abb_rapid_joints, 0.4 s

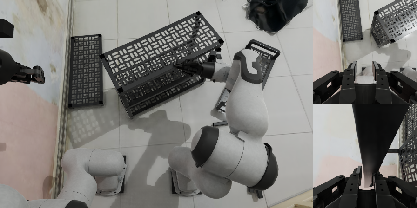R joints -13 -14 -13 -144 78 80 -87, 422 -139 425, 17 98 1, 2 1 -100, 17. L joints -3 -45 7 -86 5 57 -40, 180 278 747, 28 0 -96, 1 -100 0, 30. Camera -50 -39 1190, 35 0 -94, 1 -100 1
T_ROB_R: MoveAbsJ [-12.7,-13.9,-13.3,-144.3,77.9,79.8,-87.1], vmax, fine, tool0;
T_ROB_R: g_MoveTo 17.1;
T_ROB_L: MoveAbsJ [-3.2,-45.2,6.5,-85.9,4.8,57.4,-40.1], vmax, fine, tool0;
T_ROB_L: g_MoveTo 29.9;

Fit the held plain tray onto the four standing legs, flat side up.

T_ROB_R: MoveAbsJ [-13.1,-14.3,-13.2,-146.0,78.4,81.0,-88.2], vmax, fine, tool0;
T_ROB_R: g_MoveTo 0.1;
T_ROB_L: g_MoveTo 29.7;
